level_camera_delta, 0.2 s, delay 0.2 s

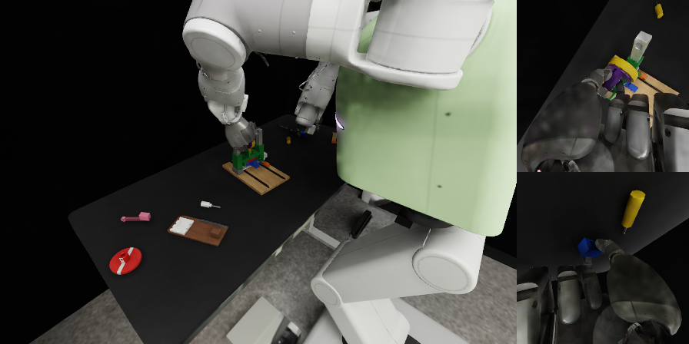R 222 542 1111, -18 96 23, -78 0 -63, 20, tips -43 -82 195, -42 -110 196, -24 -79 96, -4 -83 91, 16 -88 80. L -60 413 806, 18 51 84, 48 70 -53, 17, tips -42 81 194, -42 107 195, -25 76 99, -5 79 94, 14 82 85. Camera 564, 0 57 82, 100 0 0

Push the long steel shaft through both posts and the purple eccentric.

R499506501500500500480t500501500i500500500 L500500500500500500483i500500500r500500500
